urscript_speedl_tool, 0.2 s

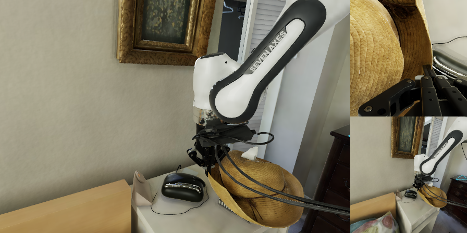R 123 384 579, 9 100 3, -97 10 -24, 2. Camera 503, 2 34 94, 100 -6 0

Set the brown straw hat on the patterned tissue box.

speedl(in_tool([-0.014, -0.034, 0.004, 0.00, 0.00, 0.00]), a=5)
rq_move(255)
